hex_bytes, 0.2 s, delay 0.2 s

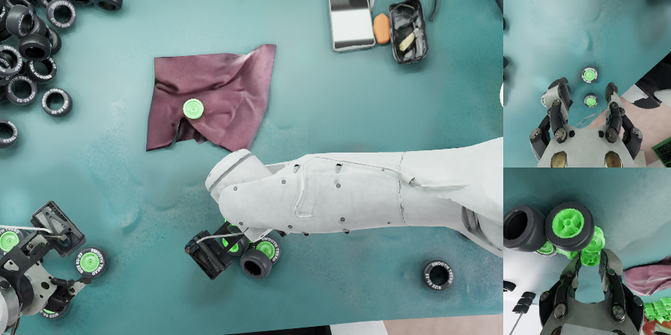R 0 942 79, 0 100 0, -68 0 74, 33. L -276 850 -12, 29 91 30, 71 0 -70, 66. Camera 960, 0 99 16, 100 0 0

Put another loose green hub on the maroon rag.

7FF7FD6A3800800800D998087F77FF800800800739
